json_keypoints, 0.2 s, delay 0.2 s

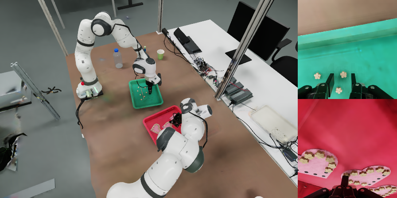R 475 -63 23, -50 41 -76, -63 -78 -1, 0. L 447 288 26, 0 0 -100, -34 -94 0, 33. Camera 48 -609 1196, 24 56 -79, 92 -40 0
{"right": {"points": [534.7, -112.1, 115.1, 481.5, -55.0, 23.4, 468.9, -70.6, 23.2]}, "left": {"points": [447.1, 287.3, 146.4, 437.7, 262.8, 26.3, 456.1, 312.9, 26.5]}}

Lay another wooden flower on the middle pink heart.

{"right": {"points": [532.5, -113.9, 111.6, 479.0, -57.9, 19.4, 466.2, -73.9, 19.4]}, "left": {"points": [449.7, 286.1, 136.6, 440.8, 261.0, 16.6, 459.2, 311.0, 16.6]}}
